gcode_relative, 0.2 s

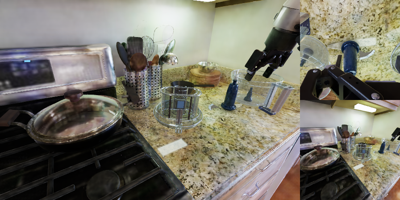R 459 -68 184, 25 -4 -97, 16 99 0, 87. Camera 197 504 353, 79 -43 -45, -48 -88 0

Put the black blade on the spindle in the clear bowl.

G91 G1 X15.1 Y-7.0 Z-0.9 A0.0 B0.0 C-5.9 S87.0
